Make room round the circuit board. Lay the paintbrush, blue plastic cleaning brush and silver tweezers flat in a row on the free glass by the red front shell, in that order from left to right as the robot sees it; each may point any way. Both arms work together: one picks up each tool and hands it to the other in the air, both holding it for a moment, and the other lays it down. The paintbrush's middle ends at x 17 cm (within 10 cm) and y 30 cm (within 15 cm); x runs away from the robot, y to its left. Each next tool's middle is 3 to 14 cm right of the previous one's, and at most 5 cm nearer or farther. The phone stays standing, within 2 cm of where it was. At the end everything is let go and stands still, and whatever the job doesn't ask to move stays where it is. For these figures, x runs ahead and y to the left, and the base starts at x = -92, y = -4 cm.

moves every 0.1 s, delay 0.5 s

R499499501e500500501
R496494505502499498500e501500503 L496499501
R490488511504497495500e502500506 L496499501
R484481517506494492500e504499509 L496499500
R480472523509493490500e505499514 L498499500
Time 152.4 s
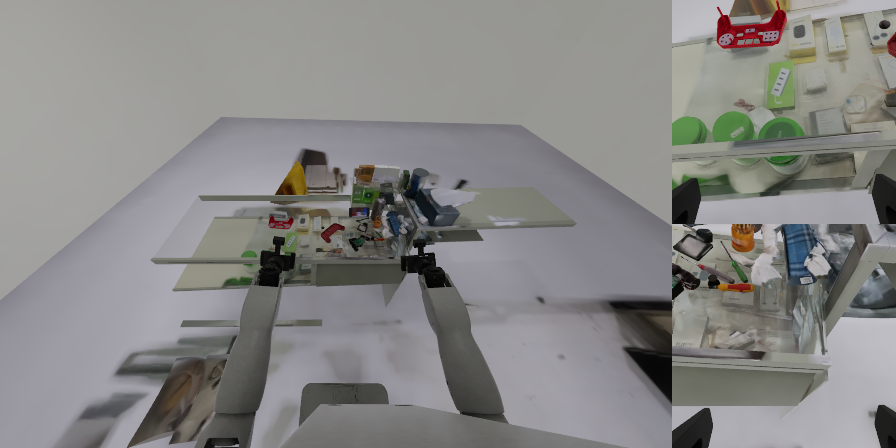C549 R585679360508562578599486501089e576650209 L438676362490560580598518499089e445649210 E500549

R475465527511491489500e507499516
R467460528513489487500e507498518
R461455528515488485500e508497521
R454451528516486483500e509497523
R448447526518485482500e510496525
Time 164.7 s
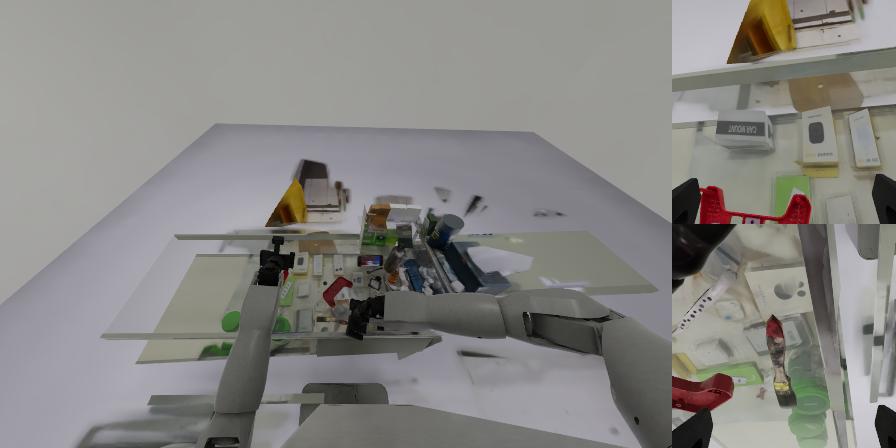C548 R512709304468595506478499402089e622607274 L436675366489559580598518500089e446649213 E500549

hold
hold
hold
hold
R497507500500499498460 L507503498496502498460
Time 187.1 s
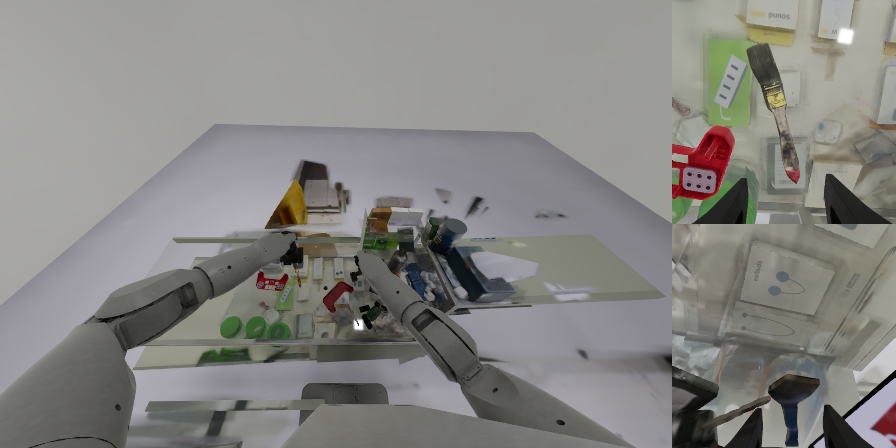C549 R555733364536593511468501595033e568637265 L454706366499599512600500510039e406605275 E500549

R498503501
R498503501
R498503501
R498503501
R499503501
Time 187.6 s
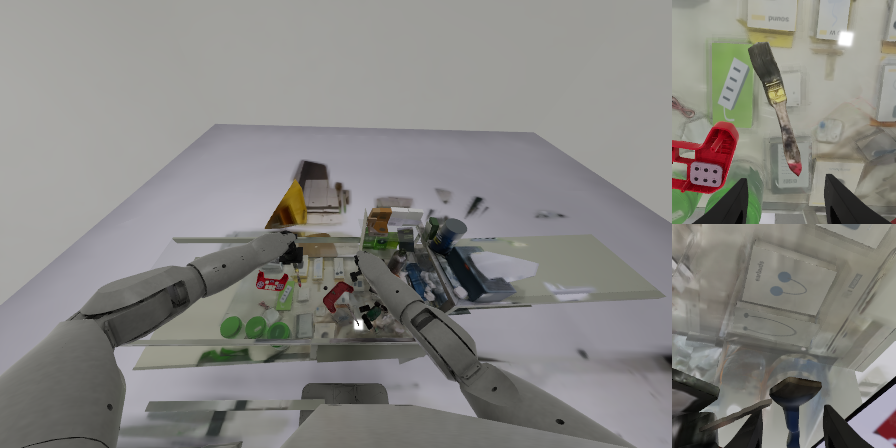C549 R555734364536593511469501595033e567636266 L454703365499599513600500507039e403602276 E500549

R499503501
R499503501
R499503501 L500502500
R499503501
R498503501
R498503501 L500502500
R499504501
R499505501 L500502500
R499505501501499500467
R499504501501499500467 L500502500
R501502497499500500481
R501502497499500500481 L500502500
R501503497499500499481 L500502500
R499491496 L503494501502502500487
R497478496 L507486501503504501487
R491472497502495497490 L519479500506506500492
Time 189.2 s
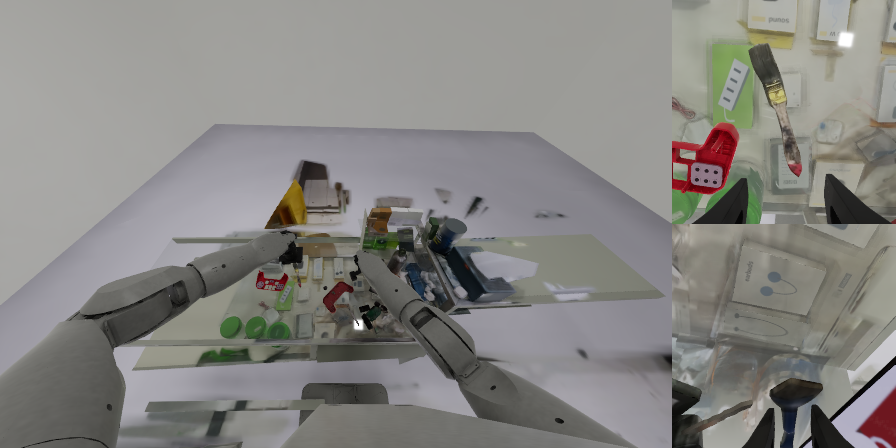C549 R554734366535593513468499595020e567636266 L454703366499599514600500507039e402602276 E500549

R490472497504489494490 L528475502508507500500e493488504
R486478494504486492490 L534478500508507500500e497490506
R486484492504485492490 L535479501508507500500
R492491495503490494490 L524486503506505499500
R492491495504491495490 L525491498505506499500
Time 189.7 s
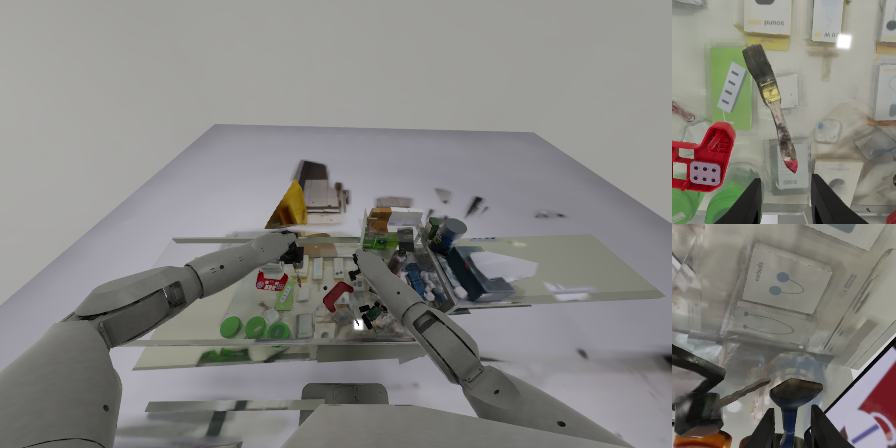C549 R553728364536592512467501594020e569638264 L457700365499599517600500504025e401601275 E500549

R490489495505488493490 L529491498506506500500
R490491496504490495490 L527492497505505500500
R488493493504490495490 L530495495504506499500
R486490494505488493490 L533493496506506499500
R489492495504490495490 L526495497505505499500
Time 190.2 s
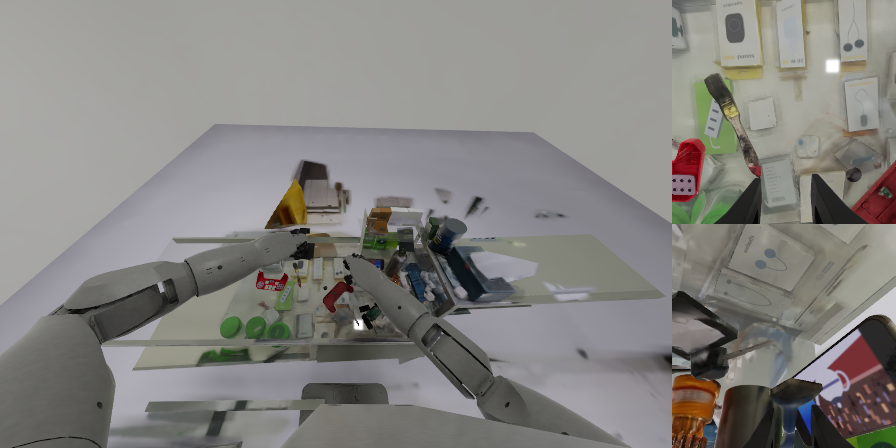C549 R546719362543587526448500586020e575641258 L470689366502596529600500494025e400597277 E500549

R488494494505490496490 L530495495505506499500
R486492494507488494490 L533495494506506499500
R489495495505490495490 L528497494504505499500
R487496493504490496490 L532498491504506498500
R484492495507487495490 L534498490506507498500
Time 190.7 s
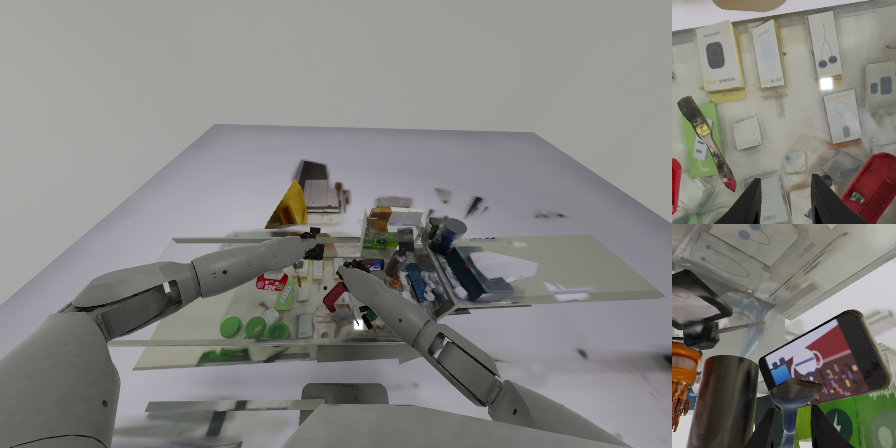C549 R540714359545579541433500574020e580642254 L482685365505592538599500485025e402598278 E500549

R487493496506490497490 L527500491504505499500
R487495495506490497490 L529502488504505498500
R485493494507488496490 L532502486506506498500
R487495494506490497490 L525504485504506498500e506515494
R486495493504493498490 L523509481503506498500e505518491
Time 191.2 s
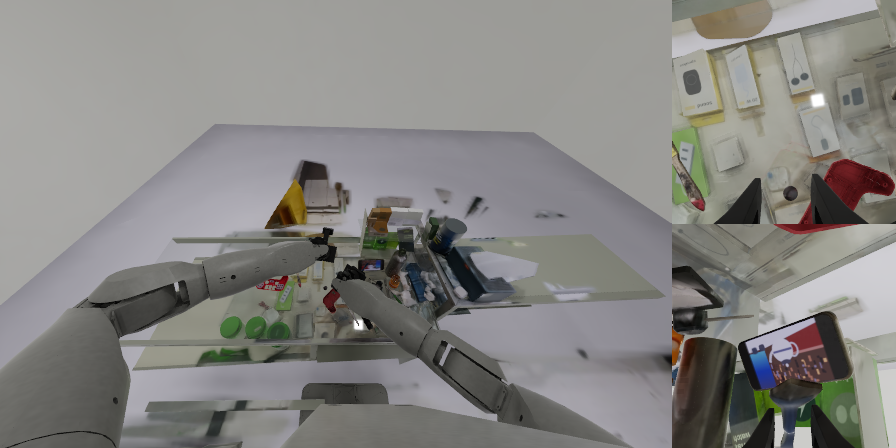C549 R534710356543571555421501561020e583643251 L495682364510588547597501476025e405600280 E500549

R483494494504494498490 L518512480503504498500
R480494493504494499490 L517512479503504499500
R484495495503495500490 L513510484502504499500
R487495496502497500490 L508507489502503499500
R489497496 L506506491e500511492
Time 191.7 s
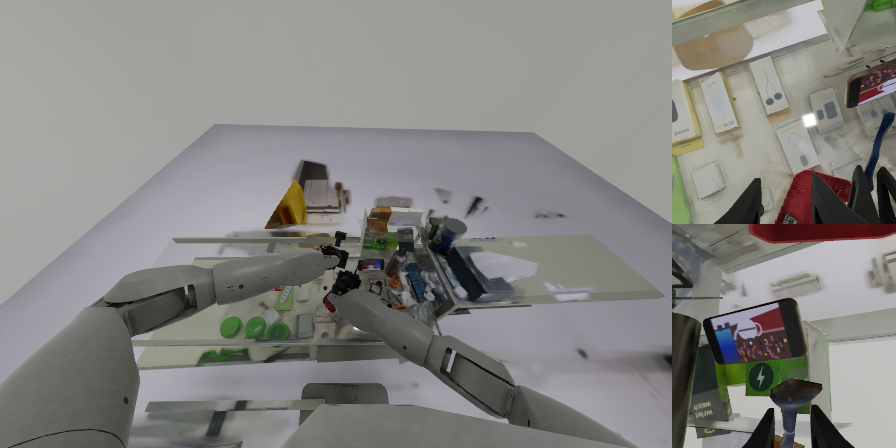C549 R526707353536563569411501546020e587644249 L508680360518582554595501468025e408603280 E500549

R489498496 L504506492501501499500e500511491
R488498497 L503508490
R490498497 L502509490500502500500
R491498496e498500505 L503506492
R492498496e498500505 L502506493
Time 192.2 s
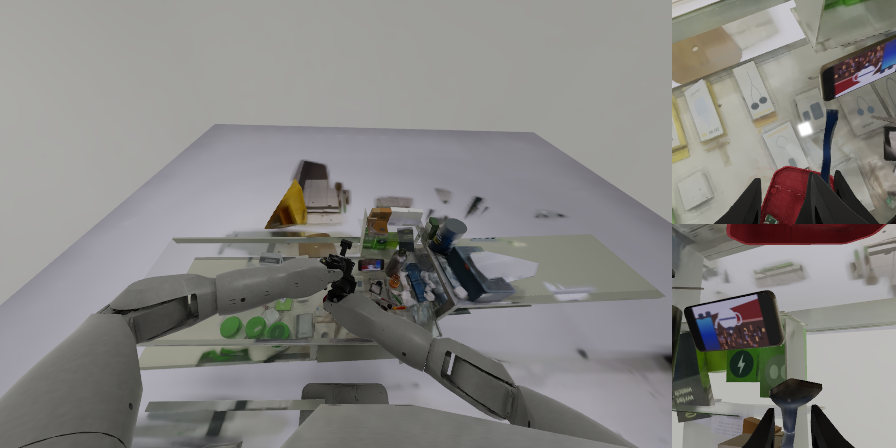C549 R520705350532559574408501539020e587644248 L513683354522579557593501463025e409606277 E500549

R493499498 L502505494500501499500
R497496504 L502505496e500507494
R498497504 L501504497e500507495
R499498503 L500505496
R500498503 L500504497
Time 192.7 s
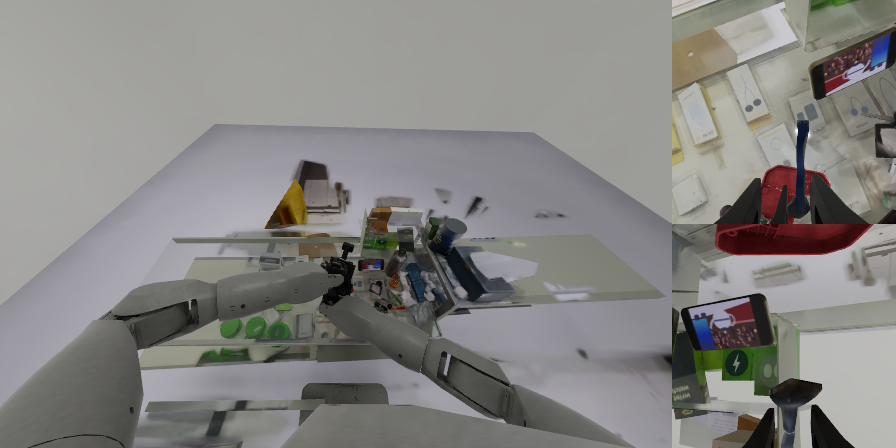C549 R516705347532560574408502539020e585644248 L515684351524578558592501461025e409609275 E500549

R500499502 L500503498
L500503499
L500503499
L500503499
L500502500
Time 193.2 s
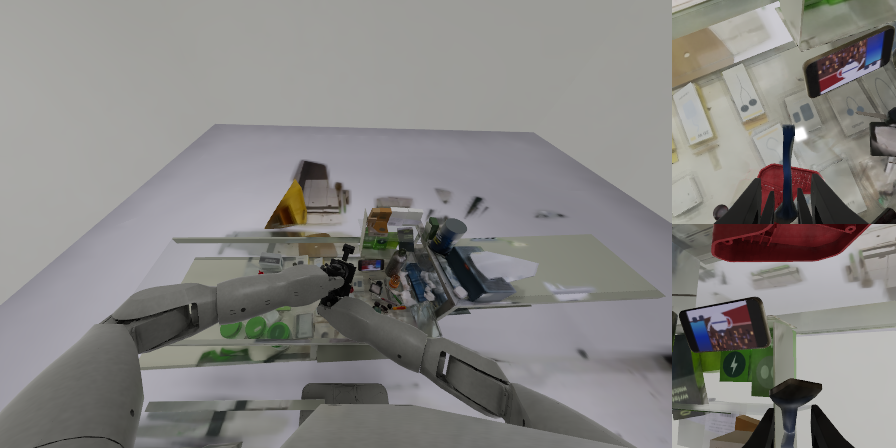C549 R515705347532560574408501538020e585644249 L516684350525578558592500461025e409610273 E500549

hold
hold
hold
L500502500
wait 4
L501509504
L503517508
L502523513
L507522512
L508518509
L506515508
L503512506e509510498
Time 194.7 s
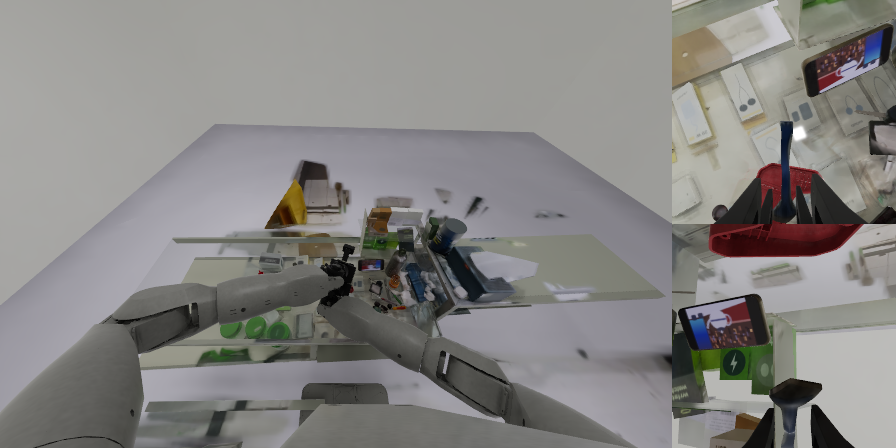C549 R515704347532559574408501539020e585644249 L516686351525578557592500460025e409611274 E500549

L502510505e508510497
L503511502
L503510504
L503509505
L503508505
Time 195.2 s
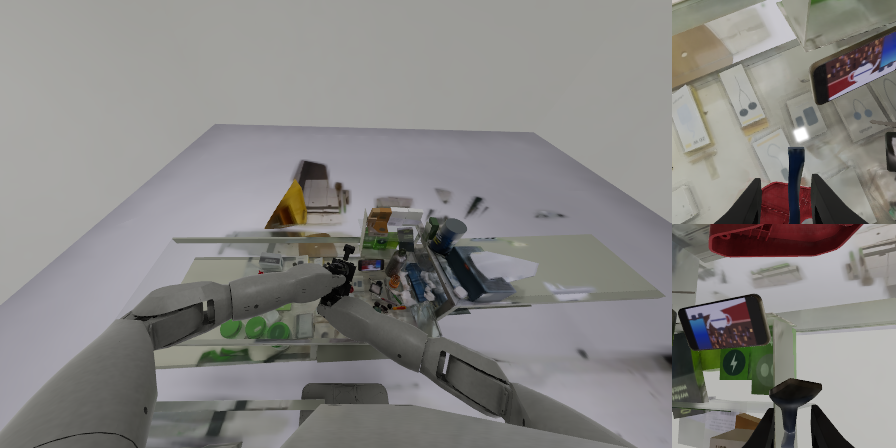C549 R515704347532559574408501539020e585644249 L517694356525578558592500460025e414613275 E500549

L503507504
L502505502
L501503501
L500503500500500500475
L500503500500500500474
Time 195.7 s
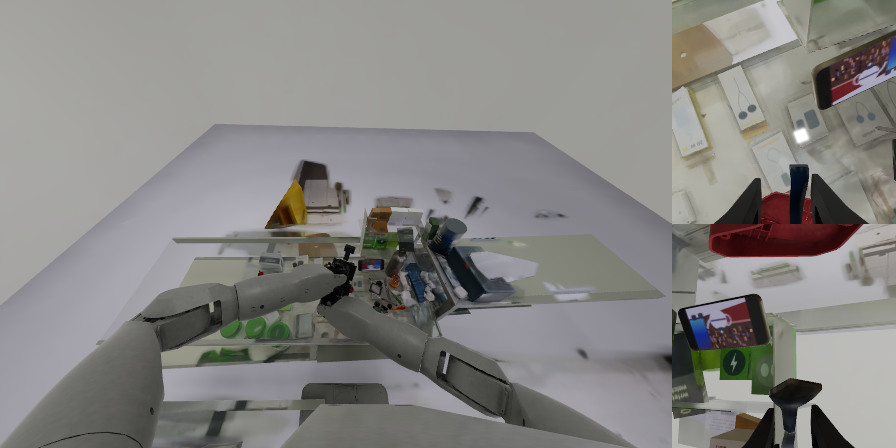C549 R515704347532559574408501539020e585644249 L518697358525578557592500460025e417615275 E500549

L498503501501500501488
L497503501501499501490
L498503501500499501490
L498503501500500501490
L499502501
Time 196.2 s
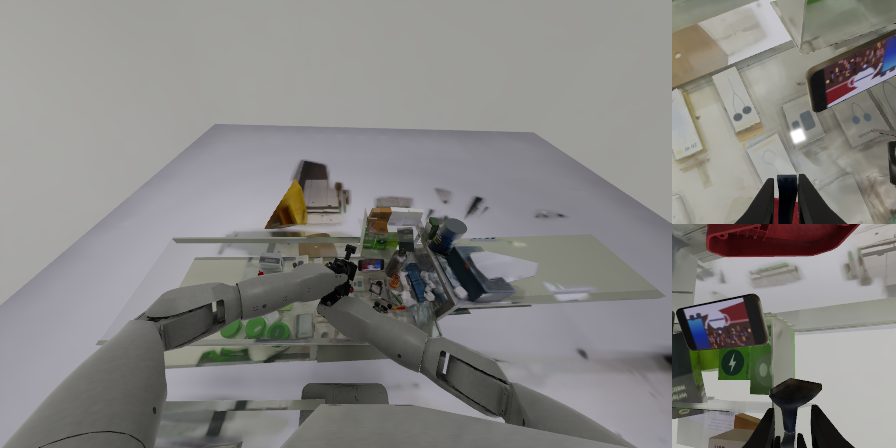C549 R515704348531559574408501538020e585644249 L520698358526578557591499459012e418616276 E500549

L498502501
L499502501
L499502501
L500502500
hold
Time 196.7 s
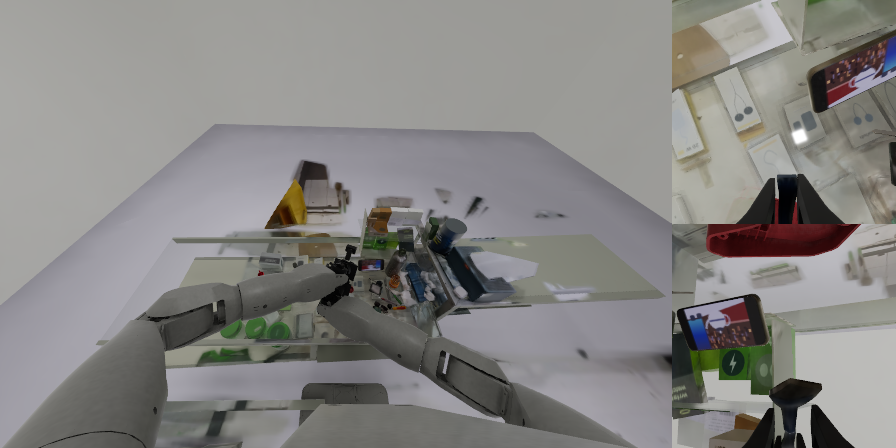C549 R515704348532559574408501539020e585644249 L520698358526578557591499460011e419616276 E500549

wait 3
L501502500
hold
hold
L500502500
R499501500500500500514
R499501500500500500514
R499501500500500500513
R499503500 L502501498
R499503500 L502500498
R500503500 L502501499
R500502500 L503500499
R498501495 L502501499
R496500490
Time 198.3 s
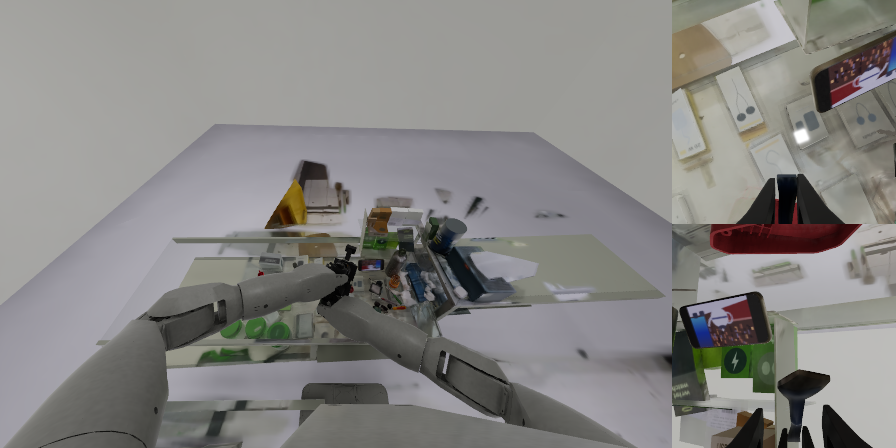C549 R515704347532559574408501539032e585644249 L519699359525578557592500460011e419616276 E500549

R493499481 L488502504
R490499475 L476503509
R495503471497495501492 L463506512498496501490
R502506473494490502492 L456509514496492503490
R509506481494490502495 L465508512496492502490
R517508482493490500500 L469508512495490502490e498507493
R515508478491487501500 L466512510492487503490e501510493
R510505482494490501500 L475510507494490502490
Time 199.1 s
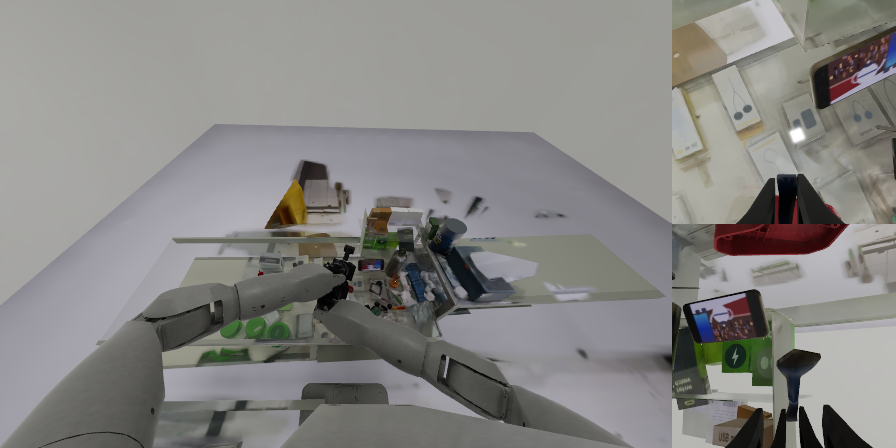C549 R511701342531559575407500538031e586645247 L516699359527578556591498459011e417615275 E500549

R514508482494491500500 L477517501492491502490
R513509479492488500500 L473518502490488501490
R509506482494490500500 L477512505494490501490
R517508484494491499500 L475512507494490501490
R515509480492488499500 L472516506492487501490
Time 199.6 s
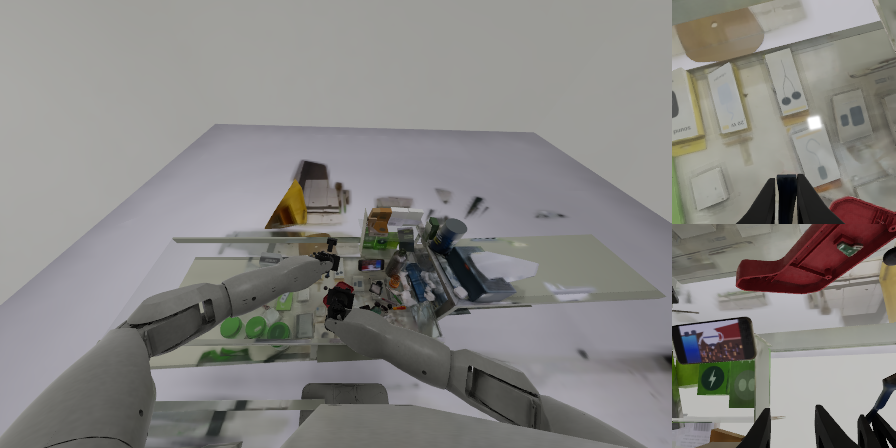C549 R513702332514568572402499520024e599643243 L498700367513584553597500476011e414615273 E500549

R510506483494490500500 L475513508494489501490
R516508485494491498500 L478516505493490500490
R514509481492488498500 L476520503491488499490
R510506485494491499500 L480517503493490500490
R516507488494491498500 L478518505493490500490
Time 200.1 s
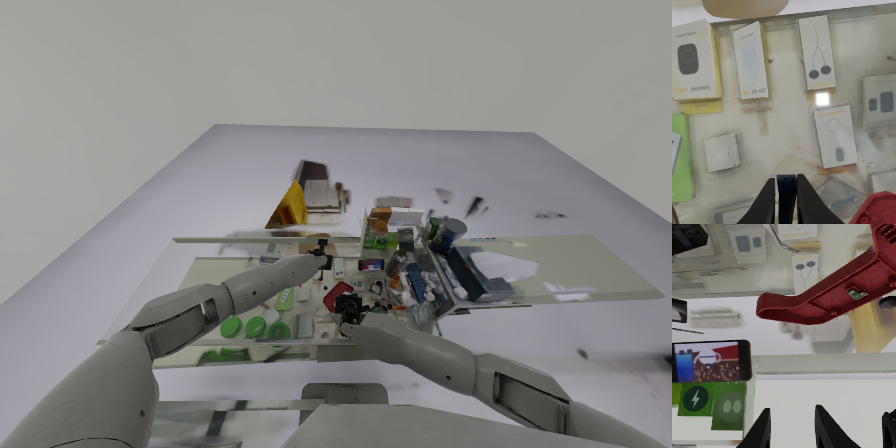C549 R518704324501576565400500502024e612640241 L487707368504591542600499493011e415616272 E500549

R514508483492487498500 L477522504491487499490
R511505487495490498500 L481518504494490499490
R516507489496492497500 L484522502495492499490
R512509486494490497500 L485525502495493498490
R510508485494490498500 L483526502495492499490
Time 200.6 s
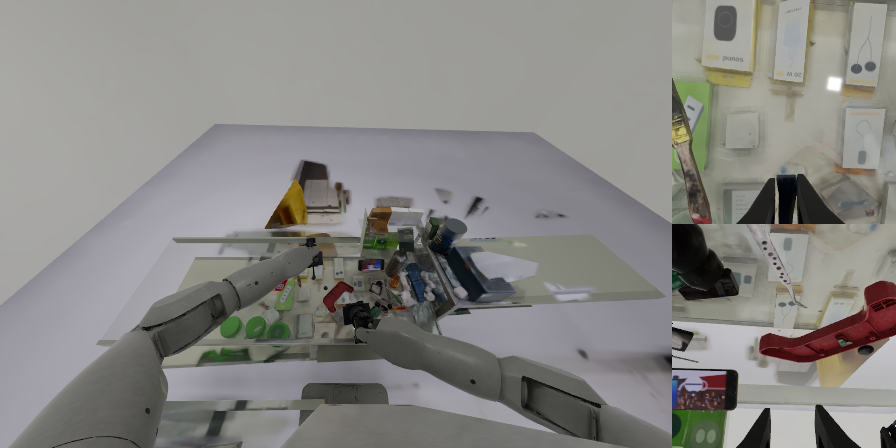C549 R523707316491583554401500484024e622635240 L475713371496595531599500512011e419618274 E500549

R513508489495492497500 L489522501497496500490
R511509490495492497500 L495519501
R509509490495492498500 L499517501
R508507492496494498500 L499515500
R508506496498496498500 L498511500
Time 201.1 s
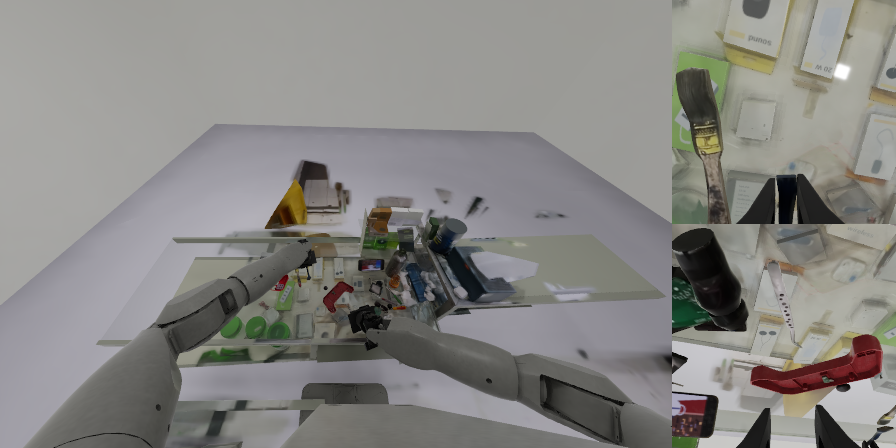C549 R527709308484589543406500466024e630630241 L465722373494598520596501527011e425620276 E500549

R505507496498496498500 L498508500
R504509495498496498500 L499507500
R504510496498496498500 L500507500
R505510497498496498500e502496509 L500507500
R504507499498497498500e502496509 L500507500
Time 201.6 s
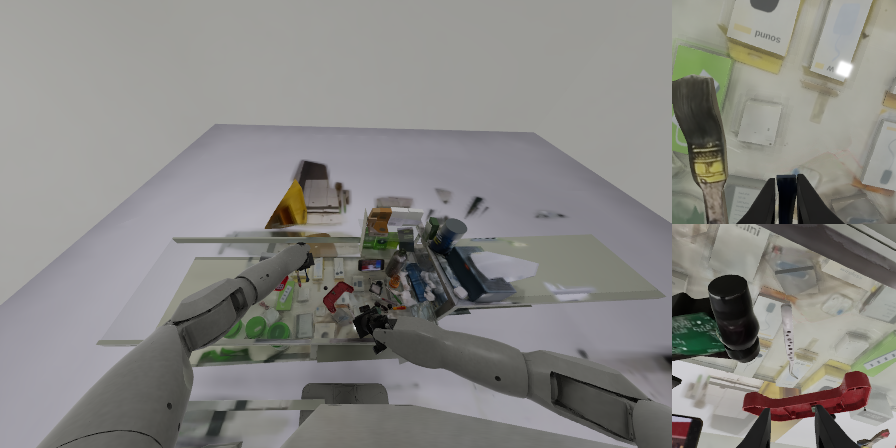C549 R531712304483592534411500455024e634627242 L462730373494598518595500530011e430621277 E500549

R504502503 L500507499
R503501505 L500505499500500500518
R503503501 L500503500500500500518
R503504499 L499502500500499500515
R502504499 L499502500
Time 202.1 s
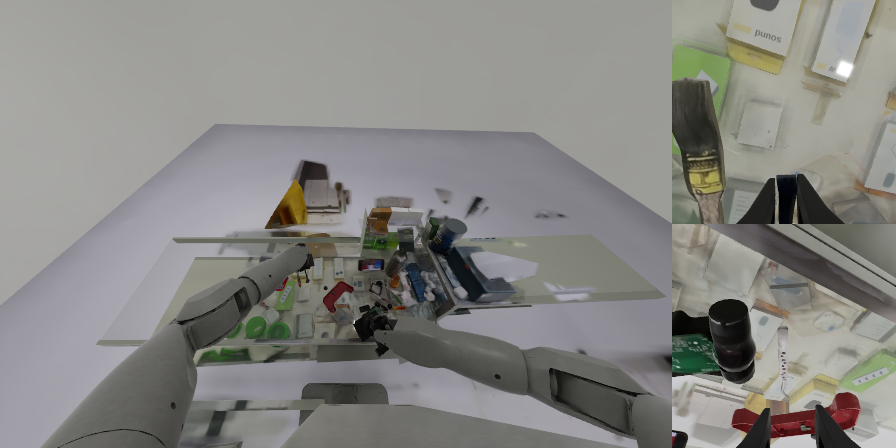C549 R531715301482594529414500449024e634626244 L462732373494598518595500530011e432622277 E500549

R502503499 L499503500
R502503500 L499503500
R501502499 L500502500
R501502499
hold
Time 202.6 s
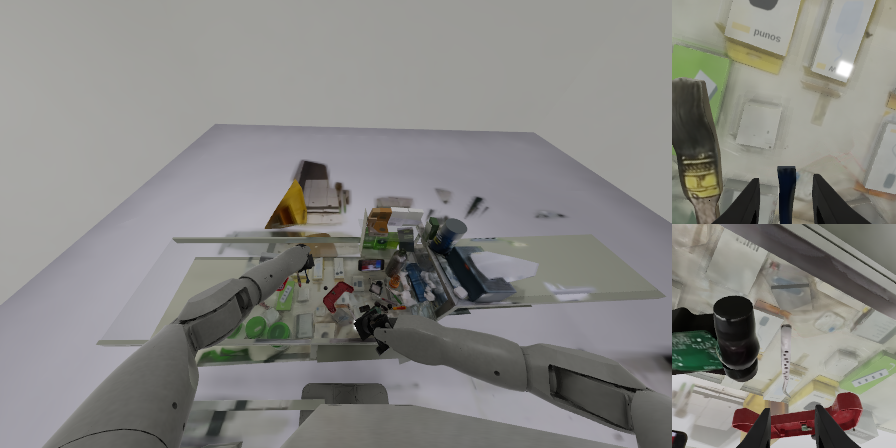C549 R531715302483594529414500449024e634625246 L462733373494598518595500530027e433622277 E500549

L500502500
L500502500
hold
hold
hold
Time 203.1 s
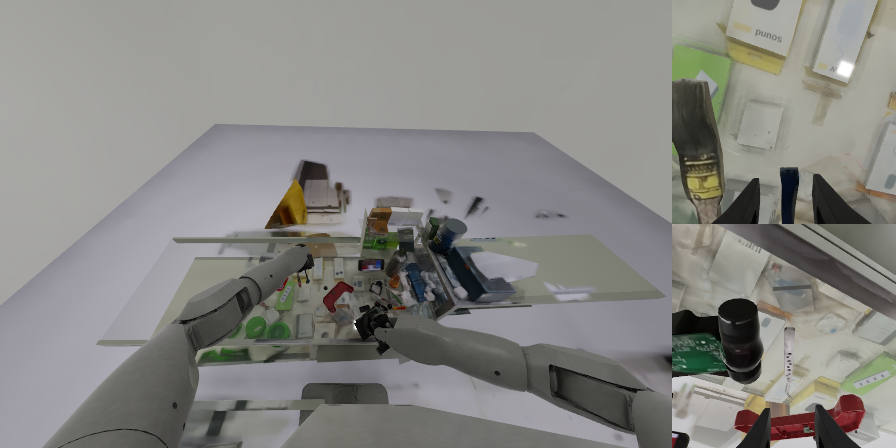C549 R532715302483594529414500449024e634625246 L462733373494598518595500530027e432622277 E500549

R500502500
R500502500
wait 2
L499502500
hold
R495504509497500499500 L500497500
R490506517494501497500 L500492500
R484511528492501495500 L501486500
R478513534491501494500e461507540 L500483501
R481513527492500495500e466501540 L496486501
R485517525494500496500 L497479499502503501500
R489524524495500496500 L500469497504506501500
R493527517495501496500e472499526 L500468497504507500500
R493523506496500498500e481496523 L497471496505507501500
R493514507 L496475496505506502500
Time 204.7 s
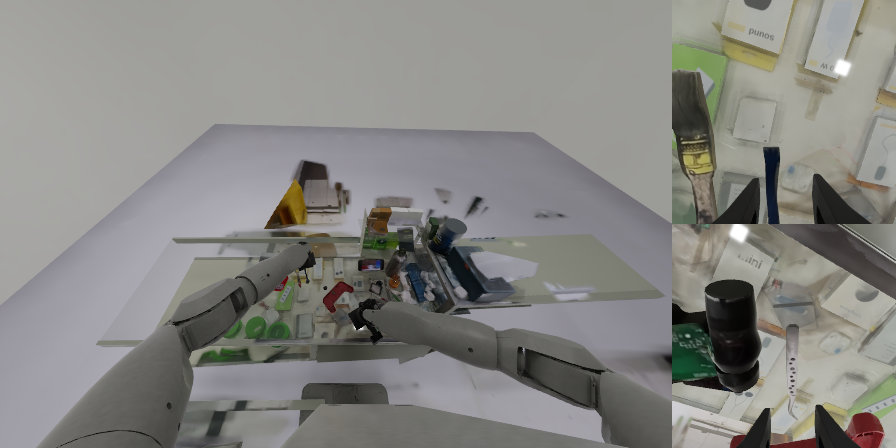C549 R528721309491598515414499450024e624628254 L464728373494598518595500530027e429621276 E500549

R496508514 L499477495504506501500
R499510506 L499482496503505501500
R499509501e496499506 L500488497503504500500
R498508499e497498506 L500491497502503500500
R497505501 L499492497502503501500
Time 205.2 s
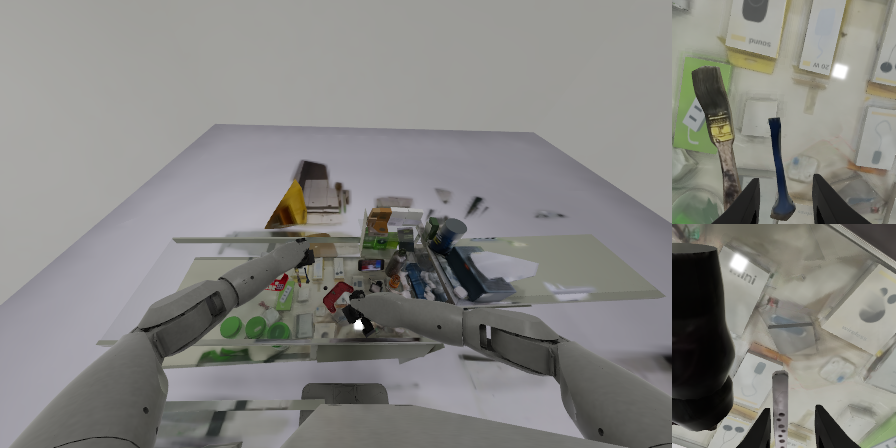C549 R524731314496600505414499449024e612627266 L465714371495597524598500520027e417617273 E500549

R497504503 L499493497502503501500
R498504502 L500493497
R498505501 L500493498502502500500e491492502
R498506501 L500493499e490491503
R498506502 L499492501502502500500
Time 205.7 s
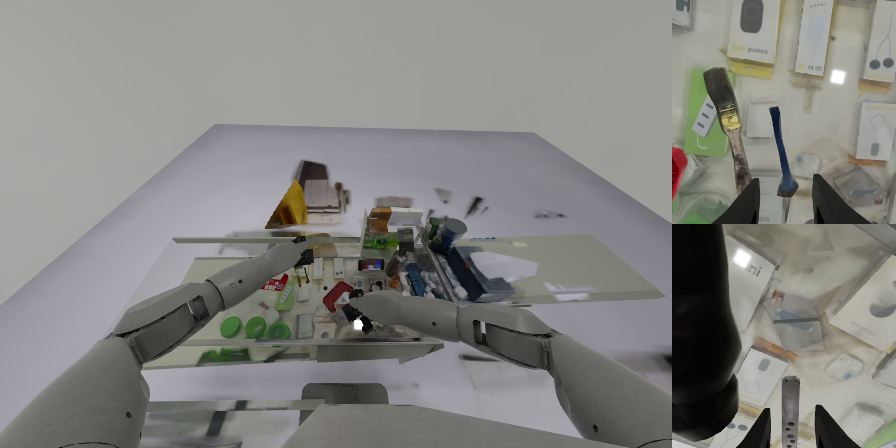C549 R525734316497600506414500449024e610626268 L465707369496596528599500513027e410614271 E500549

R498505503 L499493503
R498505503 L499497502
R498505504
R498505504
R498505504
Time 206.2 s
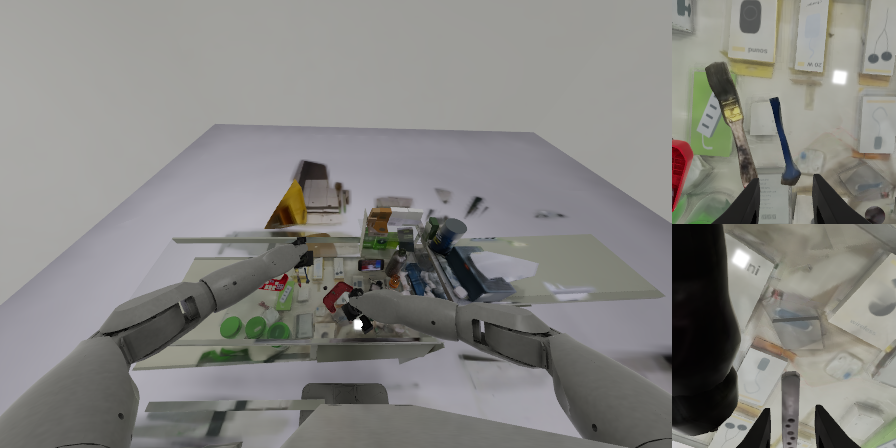C549 R524734317497600506414500449024e610626269 L466705366497595530600501509027e407612270 E500549

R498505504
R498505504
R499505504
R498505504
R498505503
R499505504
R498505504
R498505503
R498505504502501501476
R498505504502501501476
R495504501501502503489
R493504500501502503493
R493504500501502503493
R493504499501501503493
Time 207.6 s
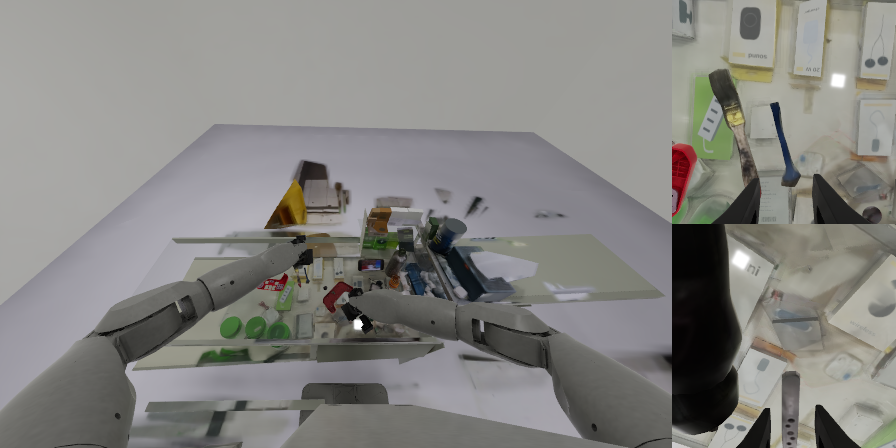C549 R525734317498600506414501449017e610626269 L465703367497595532600500509027e406611270 E500549

R493491501 L502495500500501500500
R492478503501501502493 L504488500501503500500
R493474505505506504493 L512481500502505500500
R496479508510512506493 L517478499503507501500
R501485509513515506493 L524479498503508500500
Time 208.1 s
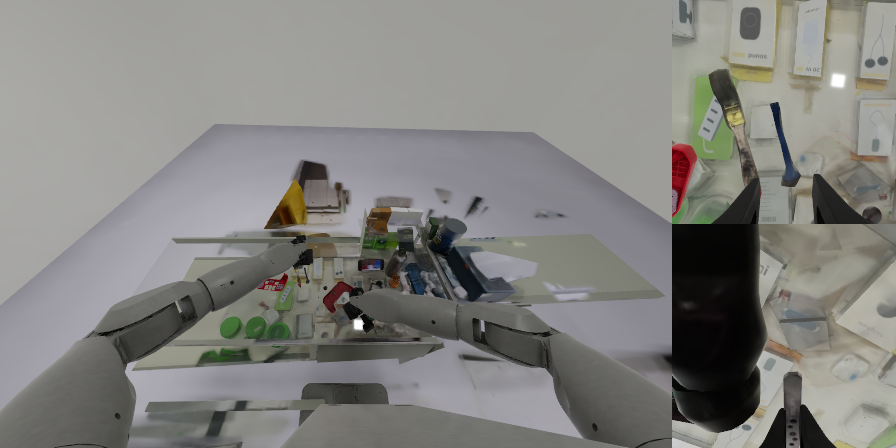C549 R526734318498600506414502449007e610626269 L465703367497595532600500509027e405610270 E500549

R502491501512515504493 L528480497503508500500
R498492501511515504493 L528484496503507500500
R494489505512514505493 L530486495503507500500
R494488509513514504493 L530488494503507500500
R495488509513515503493 L532489493502508500500e505497509
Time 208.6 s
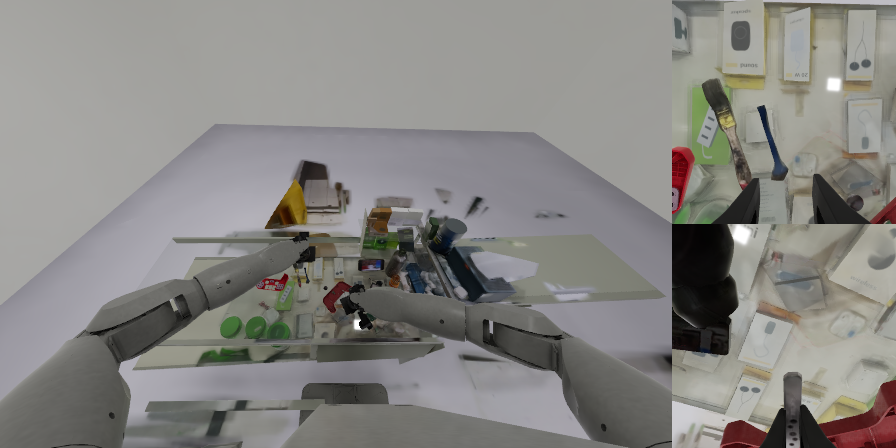C549 R522724322492598518409500459007e614625267 L471695367500594535600500502027e404608271 E500549

R495490509513515502493 L535490491502508499500e506498509
R491491508513514502493 L534488493503508499500
R489491509513514502493 L533490492503508499500
R490490511513514501493 L533492491503508499500
R492492512513514500493 L533497486503507499500
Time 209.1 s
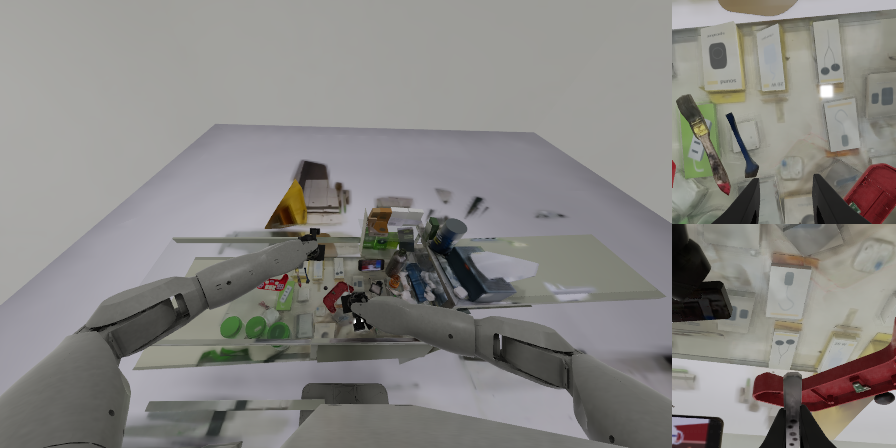C549 R522717326494591541401501484007e616629260 L482687365504591540600500490027e404607273 E500549

R492493512513515499493 L534498484503507499500
R492494512513515498493 L532502481503508499500
R490493513513514498493 L531504479502508499500
R489493514511512498493 L524508477502507499500
R490494514509510498493 L518508479502506499500
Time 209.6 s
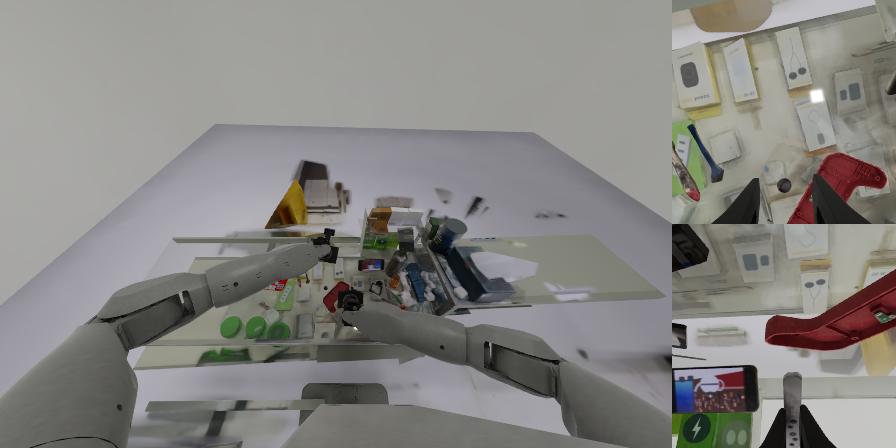C549 R521711332507578562401501510007e610634257 L497681362510589544597500478027e407607276 E500549

R492495513507508498493 L513511480501505499500
R495498508504505499493 L507509487
R496498509 L503506493
R497496511 L502505494500501500500
R498496512 L502505494
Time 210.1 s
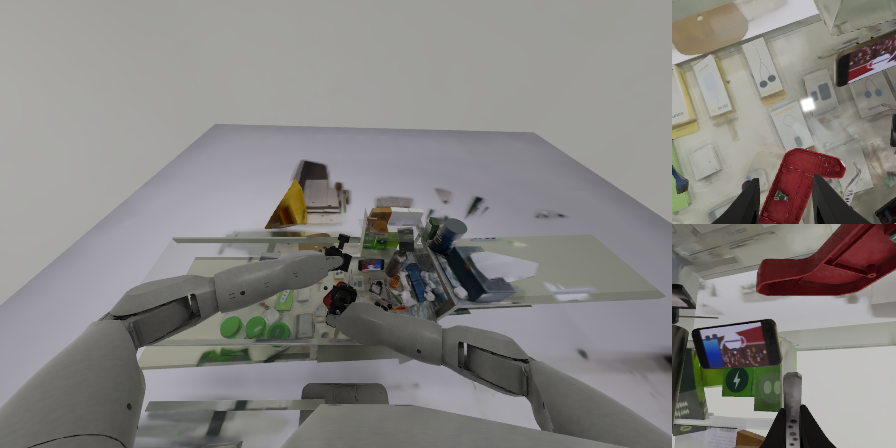C549 R518707339527563573406501533007e598638257 L510680354517586548594501466027e409608276 E500549

R497496511 L502506494
R495498509 L502507493500501500500
R495498508 L502507493
R496498508 L502506493500502500500
R497498508 L501505495
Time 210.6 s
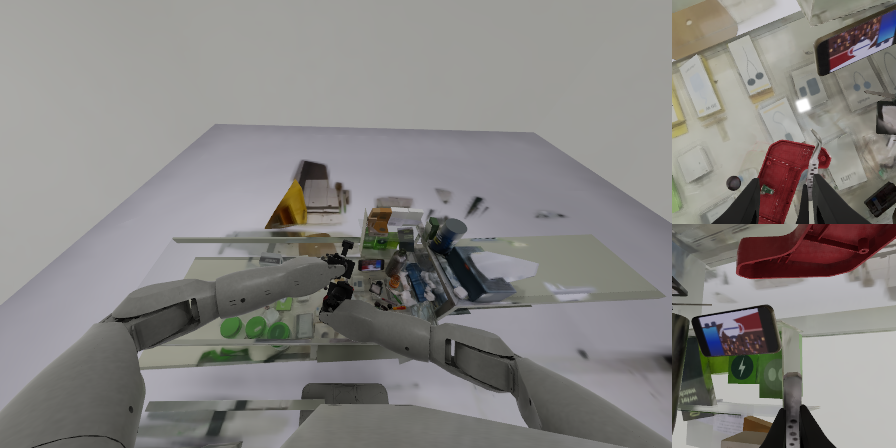C549 R517706343532559574408501539007e592638259 L514682349519586548592501462027e409610275 E500549

R498500505 L500504497
R498500503 L500504498
R499501501 L500504498
R499501501 L500504498
R499501501 L500504498
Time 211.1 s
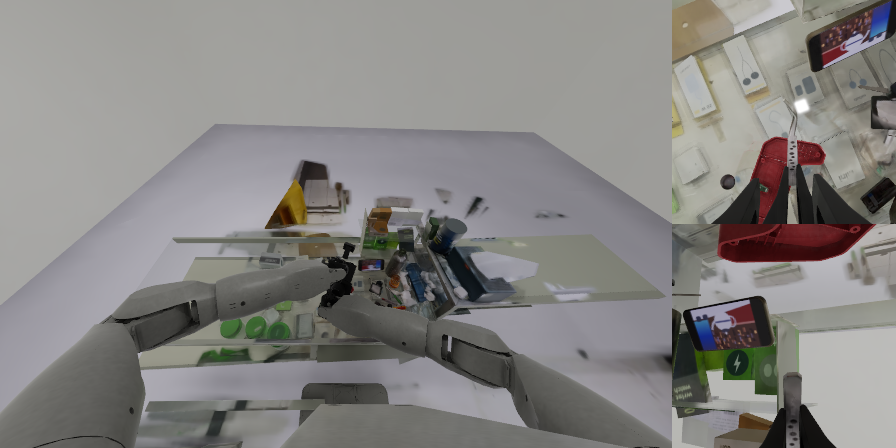C549 R515704346532559574408501539007e590638261 L515683347520585548592501460027e409610274 E500549

R498501501 L500503499
R499501501 L500503499
L500502500
hold
hold
hold
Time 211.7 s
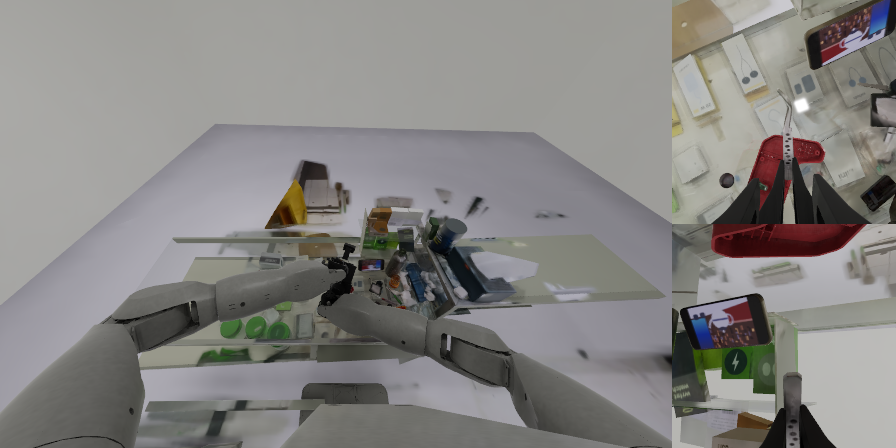C549 R515704347532559574408501539007e590638261 L515683347521585548592501460027e409610274 E500549

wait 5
L501509505
R500502500 L503516509
L502522513
L506521511
L507518509
L504515508
L503511506
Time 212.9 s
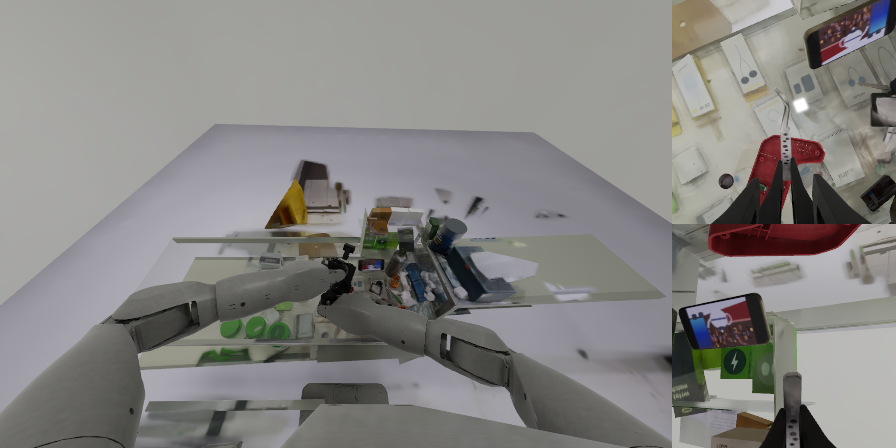C549 R515704347532559574408501539007e590638261 L514685348520585548592501460027e410610274 E500549

L502509505
L502509504
L502509503
R500502500 L503509503
R500502500 L503509504
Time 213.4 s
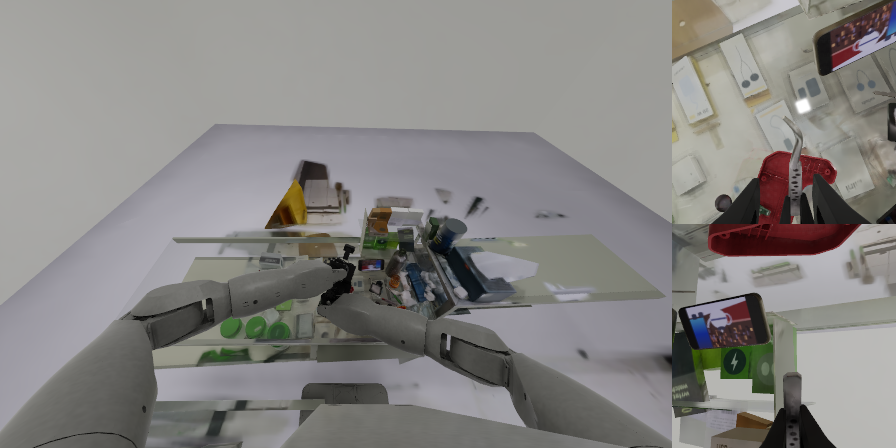C549 R515704347532559574408501539007e590638261 L515693352520586548592501460027e414613276 E500549

L502508504e505508497
L502505502e503507497
L501505498
L500502499500500500473
L500501500500500500473
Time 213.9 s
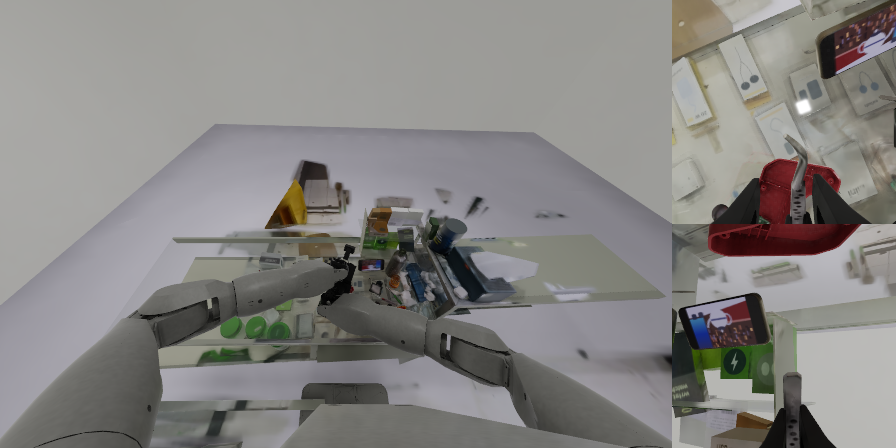C549 R515704347532559574408501539007e590638261 L516696354520586548592501460027e416614276 E500549

L500501501500500500486
L499502501500500500494
L498502501500500500494
L499502501500500500494
hold
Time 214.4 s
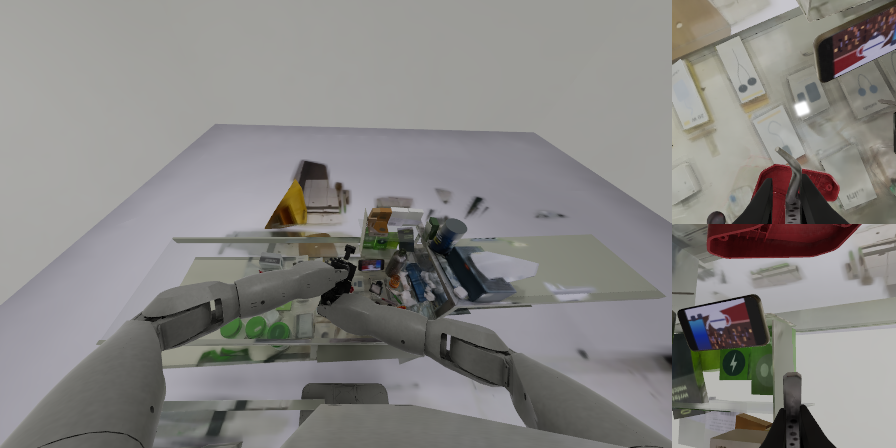C549 R515704347531559574408500539007e590638261 L517697355521585548592500460010e418615276 E500549

hold
L499502500
L499502500
hold
L500502500
L500502500
L500502500
hold
L499502500
hold
R500502500
hold
R499502500500500500517
R500502500500500500517 L500502500
R500502500500500500515
R500503500 L501502500
R499502500 L502502499
R500502499
R500502499
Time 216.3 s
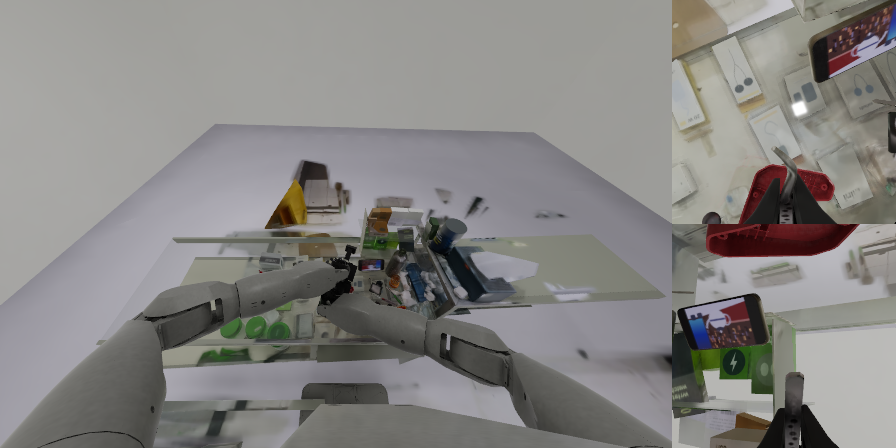C549 R515704347532559574408501539015e590638261 L518697355522585548591500459006e418615276 E500549

R497501495
R495500489
R491498481 L489503505
R488497475 L478504510
R498498467495499503500 L468507513497495502494
R509499463491500504500 L462511514494491505495
R514500475493500502500 L477508509495493503495
R522501480493501502500 L484507507494493502495e503507497
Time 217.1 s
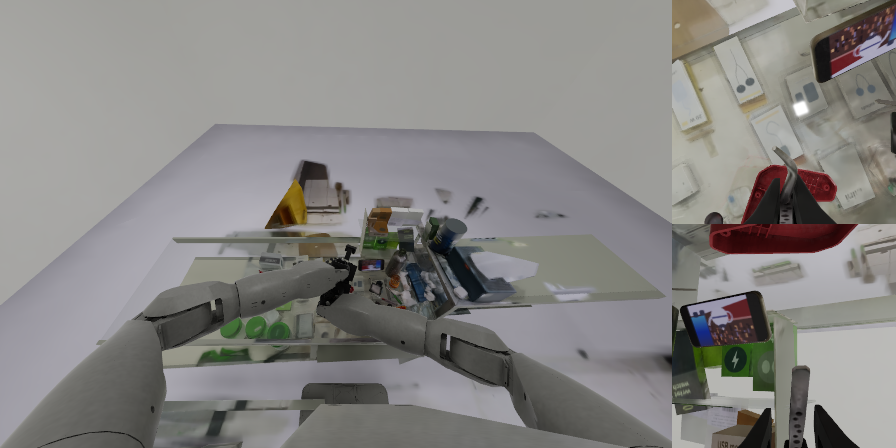C549 R514703346533558574408501539023e590638261 L518697355522585548591500459006e418615276 E500549

R525499477491500503500e530503481 L483509504491490502495
R519498480493500503500e524503482 L488508504493492501495
R519504481494500501500 L486512502492492501495
R517505481494500502500 L482516501489489502495
R509500488497499502500 L479518504488486502495
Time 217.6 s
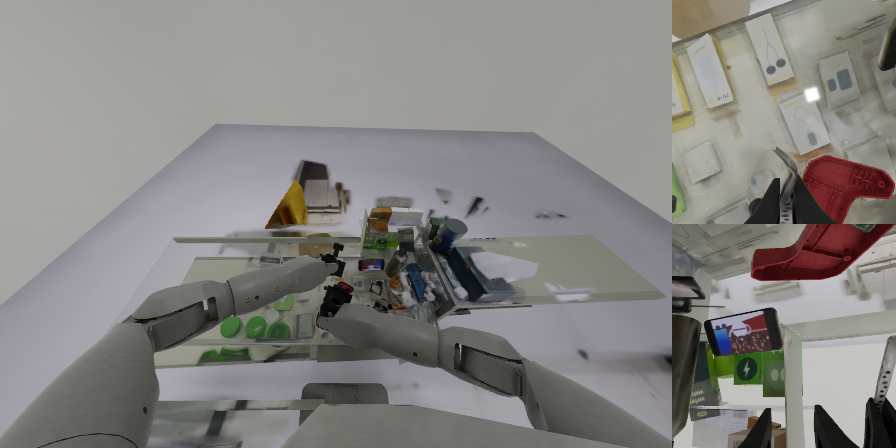C549 R515700333530565570408500539023e597639257 L504701359514589543595501468006e415614275 E500549

R506501496 L479517505489487501495
R502503498 L481518504488487500495
R499503498 L481520503488487500495e513498512
R499503498 L482522502488487500495e514497513
R499503498 L481521503488487500495
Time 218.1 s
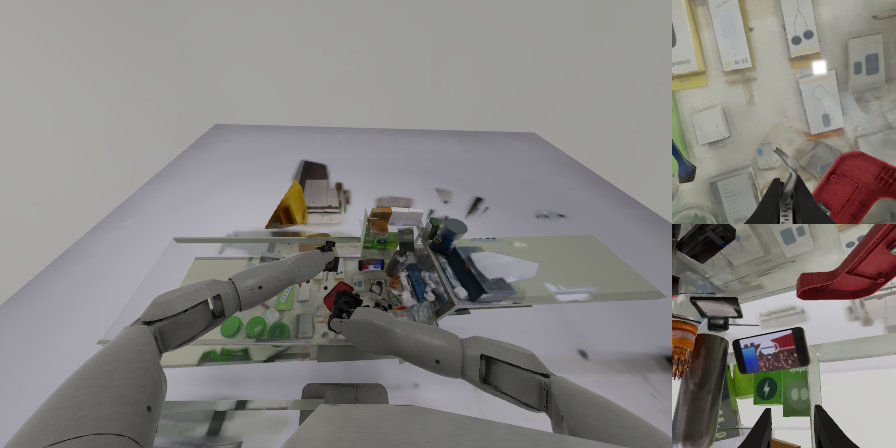C549 R523699325526574562408500539023e606638251 L495705361504595530599500486006e418616275 E500549

R499502499e497505494 L484517509489486499495
Re497505494 L486519508489486498495
R499503498 L489525503490488497495
R500503499 L491525501491490497495
L495519500494493498495
